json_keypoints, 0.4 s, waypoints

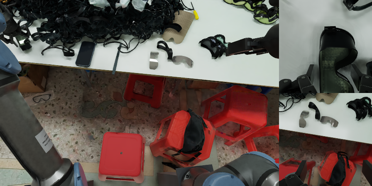R 368 -363 411, 46 1 -89, 0 -100 -1, 87. L 786 509 18, 4 2 -100, 44 -90 0, 62. Camera 98 -20 776, 41 -10 -91, -10 -99 6
{"right": {"points": [313.4, -363.9, 518.1, 368.1, -309.5, 411.6, 368.0, -417.0, 410.9]}, "left": {"points": [780.6, 506.0, 137.9, 803.9, 472.5, 17.9, 767.9, 545.6, 18.1]}}

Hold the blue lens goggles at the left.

{"left": {"points": [780.3, 505.9, 137.7, 793.9, 491.6, 17.7, 776.9, 526.1, 17.9]}}
